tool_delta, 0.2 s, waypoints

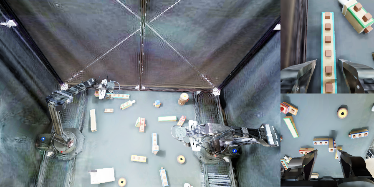R 266 981 212, -30 95 1, -3 0 -100, 46. L -193 1225 596, 55 84 -3, -7 1 -100, 47. Camera 1246, 2 90 44, 100 -2 0

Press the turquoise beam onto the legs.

R501501501500500500501 L499503505499500499501
